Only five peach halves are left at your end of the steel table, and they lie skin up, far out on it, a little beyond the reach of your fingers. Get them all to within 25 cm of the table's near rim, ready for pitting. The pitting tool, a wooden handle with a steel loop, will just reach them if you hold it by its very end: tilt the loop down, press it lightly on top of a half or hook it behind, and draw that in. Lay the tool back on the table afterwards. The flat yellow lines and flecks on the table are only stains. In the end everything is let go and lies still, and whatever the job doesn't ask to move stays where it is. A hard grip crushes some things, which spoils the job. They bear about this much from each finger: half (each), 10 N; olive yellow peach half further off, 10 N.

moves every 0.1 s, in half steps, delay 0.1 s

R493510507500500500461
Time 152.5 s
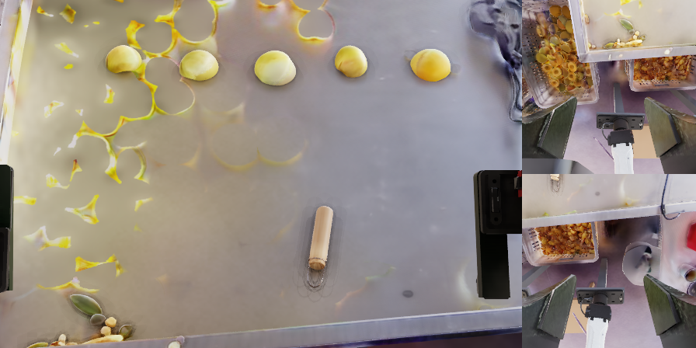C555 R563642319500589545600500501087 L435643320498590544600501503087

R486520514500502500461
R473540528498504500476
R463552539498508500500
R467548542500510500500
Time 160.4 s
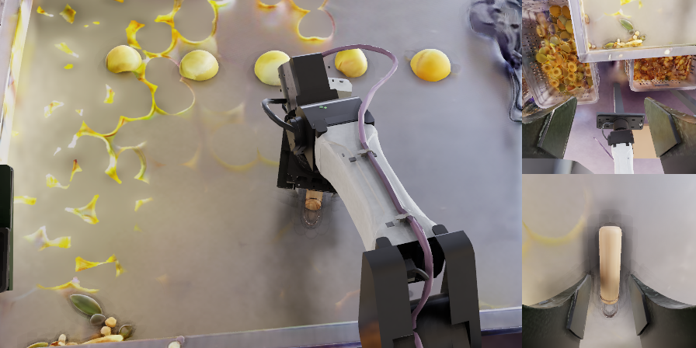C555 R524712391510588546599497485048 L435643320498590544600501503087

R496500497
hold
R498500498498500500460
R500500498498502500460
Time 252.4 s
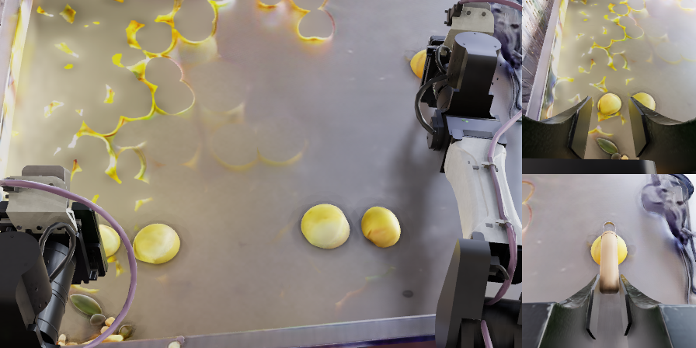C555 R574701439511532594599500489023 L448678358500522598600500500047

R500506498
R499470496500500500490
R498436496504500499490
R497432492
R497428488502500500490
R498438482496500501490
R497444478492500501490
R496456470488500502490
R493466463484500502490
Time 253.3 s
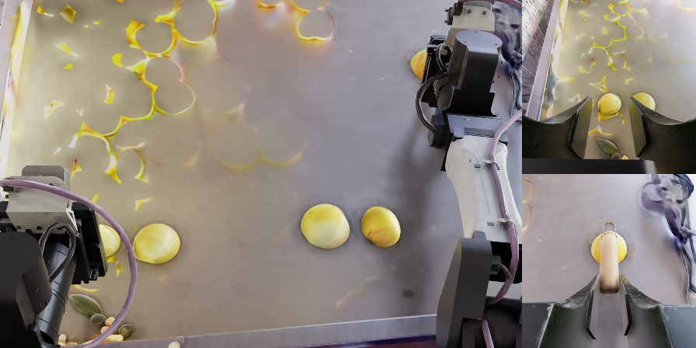C555 R574700438511534593599500489023 L448678358500522598600500500047

R494470454480500503490
R494474450478500503490
R493472448478500503490
R493472446478500503490
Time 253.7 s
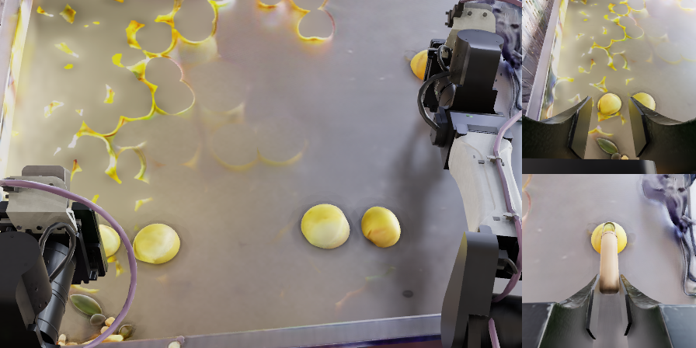C555 R573700433510540591599500489023 L448678358500522598600500500047

R493472442478500503490
R492474440476500503490
R492476438476500503490
R492476437476500503490
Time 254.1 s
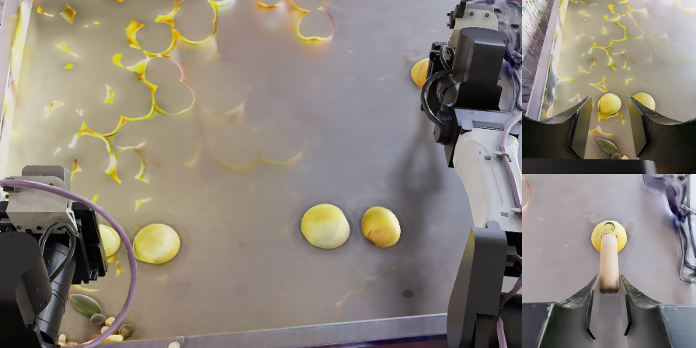C555 R573699428510546588599500489023 L448678358500522598600500500047

R492478437476500503490
R492478438474500503490
R494506454474500503490
R496534466474500503490
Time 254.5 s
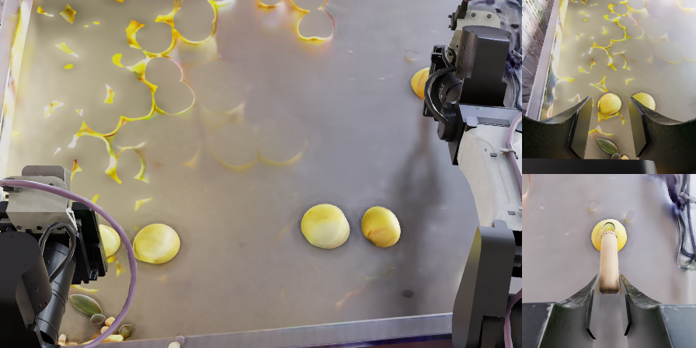C555 R572698424510551585599500489023 L448678358500522598600500500047

R498530482478500503490
R499526496482500502490
R501526506486500502490
R501526506488500502490
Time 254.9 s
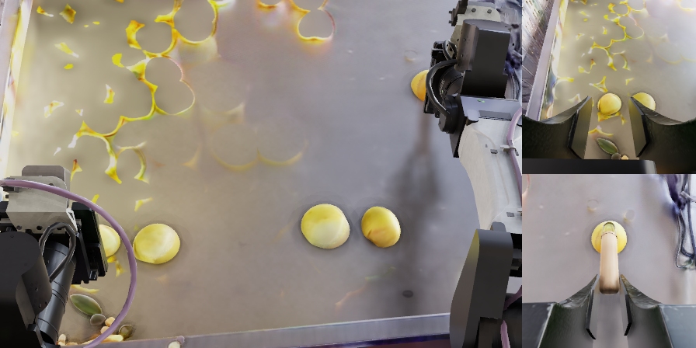C555 R573697425510553584599500489023 L448678358500522598600500500047

R499496490490500501490
R497470476490500501490
R495472462486500502490
R494472452482500502490
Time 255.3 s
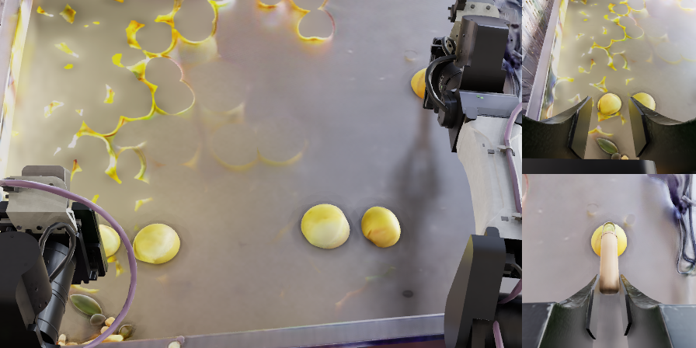C555 R573698427510553584599500489023 L448678358500522598600500500047

R492472437478500503490
R490474425476500503490
R489476413474500503490
R488480407472500504490
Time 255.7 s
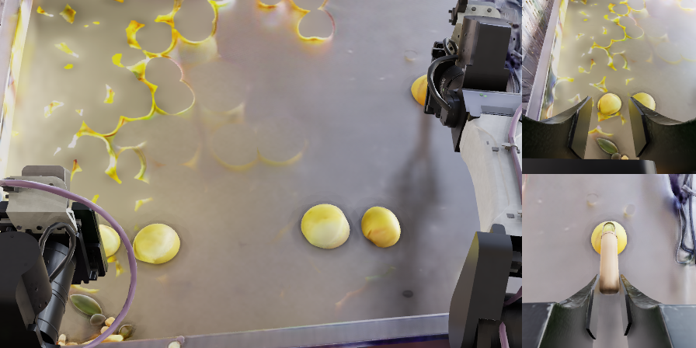C555 R572697421509558581599500489023 L448678358500522598600500500047

R487482399472500505490
R486484393470500506490
R485488385470500504490
R485490381468500504490
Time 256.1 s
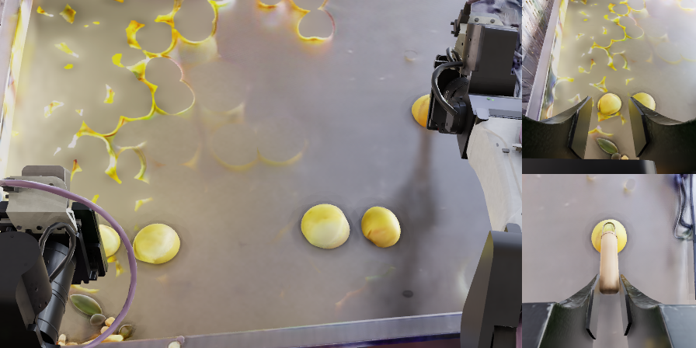C555 R571695410509565576599500489023 L448678358500522598600500500047

R486494375469500506490
R486496373469500506490
R485500369469500506490
R485502367469500506490
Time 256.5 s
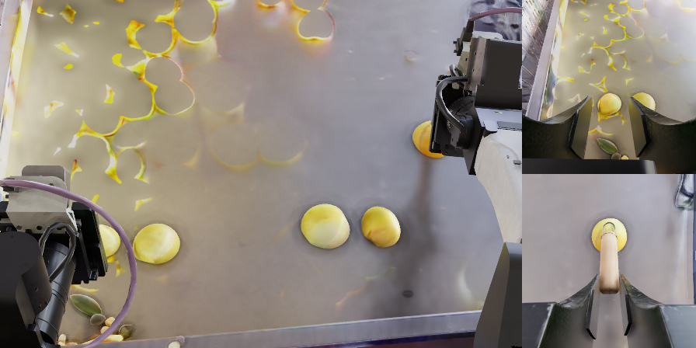C555 R569693397508570571599500489023 L448678358500522598600500500047

R485504365469500506490
R485508363469500506490
R484510361469500506490
R484512359469500506490
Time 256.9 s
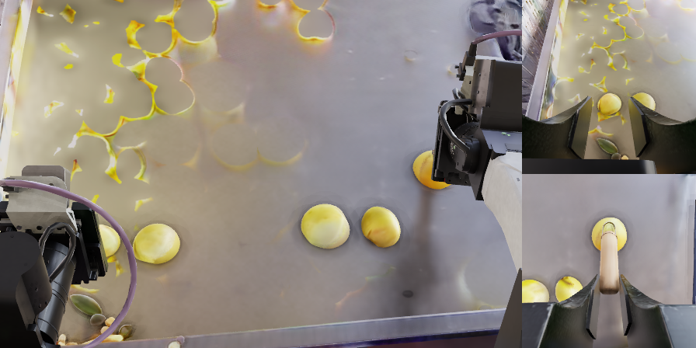C555 R568693383508574567599500489023 L448678358500522598600500500047

R485514363469500506490
R485516367469500506490
R487518381470500506490
R488518391470500506490
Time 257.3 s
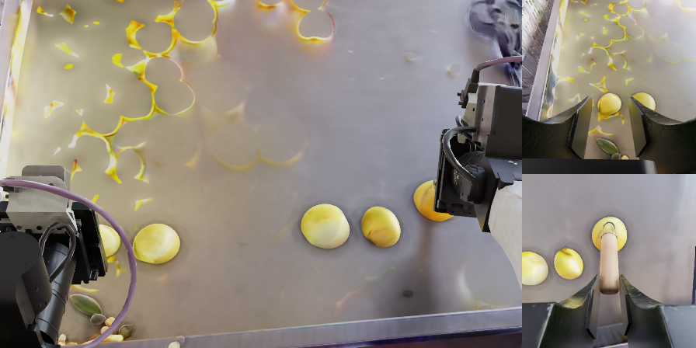C555 R567692372507577563599500489023 L448678358500522598600500500047

R491508414484502504490
R494496434496502502490
R496480454512502500490
R499462476526500499490
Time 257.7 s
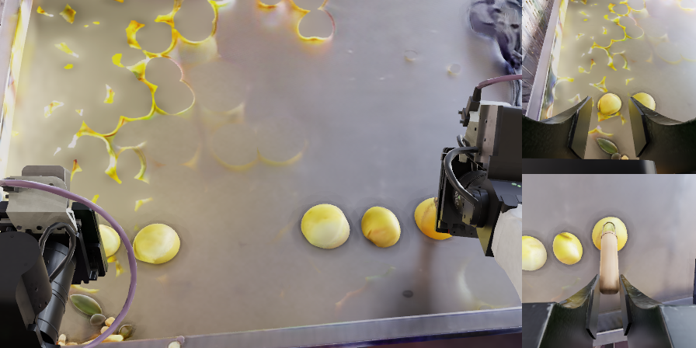C555 R566692365507576564599500489023 L448678358500522598600500500047

R496448497540500497490
R492430513550500496490
R474426534556498495490
R458426548560498496490
